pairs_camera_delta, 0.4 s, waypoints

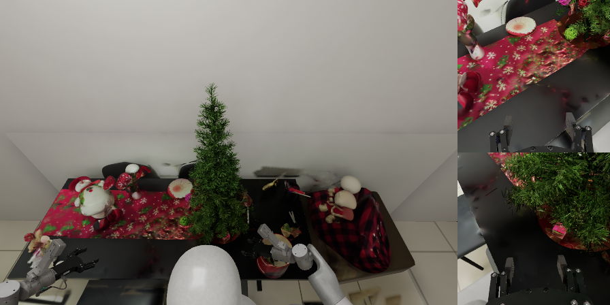R 88 434 1043, -78 10 62, 48 -54 69, 58. L -561 414 913, 42 -11 90, 85 39 -36, 71. Camera 1238, 0 -69 -72

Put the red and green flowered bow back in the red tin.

R: position x=+83 y=-75 z=+50 rotation rx=-8.0 ry=+12.6 rz=+2.1 grip=+1
